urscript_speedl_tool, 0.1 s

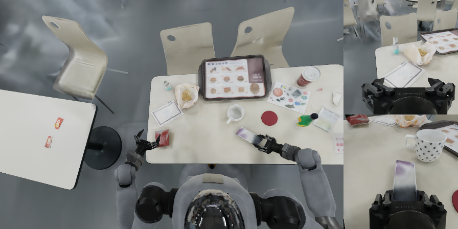R 256 1290 134, -65 64 40, 52 -1 86, 52. L -321 1142 174, 26 56 79, 95 -2 -30, 102. Camera 1314, -17 96 23, 98 18 0

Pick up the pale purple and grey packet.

speedl(in_tool([0.061, -0.062, 0.040, 0.38, 0.01, -0.33]), a=5) # right
rq_move(164) # right
speedl(in_tool([0.000, 0.000, 0.000, 0.00, 0.00, 0.00]), a=5) # left
rq_move(0) # left
